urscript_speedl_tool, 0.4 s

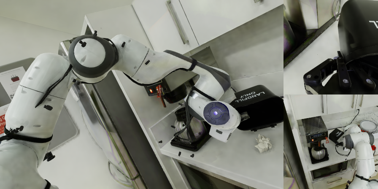R 287 382 680, 43 54 73, 89 -8 -46, 6. Camera 472, -6 11 99, 89 45 0

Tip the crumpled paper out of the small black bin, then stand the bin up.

speedl(in_tool([0.001, 0.065, 0.002, 0.10, -0.23, -0.67]), a=5)
rq_move(254)
